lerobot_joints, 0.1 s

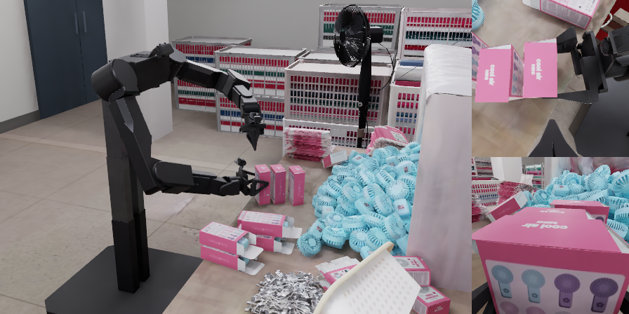R joints -30 11 78 -70 -42 -20 -22, 456 91 98, 75 66 0, 66 -75 0, 78. L joints 53 -53 -73 108 65 -5 -50, 409 148 212, 29 -49 -83, -85 -52 1, 0. Camera 978 -1671 866, -32 88 -34, 94 34 0
{"right_j1.pos": -29.8, "right_j2.pos": 11.4, "right_j3.pos": 77.8, "right_j4.pos": -69.6, "right_j5.pos": -41.5, "right_j6.pos": -19.7, "right_j7.pos": -22.3, "right_grip.pos": 78, "left_j1.pos": 52.8, "left_j2.pos": -52.6, "left_j3.pos": -73.0, "left_j4.pos": 107.8, "left_j5.pos": 65.1, "left_j6.pos": -5.5, "left_j7.pos": -49.5, "left_grip.pos": 0}

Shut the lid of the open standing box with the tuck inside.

{"right_j1.pos": -29.4, "right_j2.pos": 11.4, "right_j3.pos": 78.0, "right_j4.pos": -68.9, "right_j5.pos": -41.5, "right_j6.pos": -19.6, "right_j7.pos": -22.8, "right_grip.pos": 100, "left_j1.pos": 52.4, "left_j2.pos": -53.8, "left_j3.pos": -72.8, "left_j4.pos": 108.2, "left_j5.pos": 65.2, "left_j6.pos": -5.6, "left_j7.pos": -49.2, "left_grip.pos": 0}
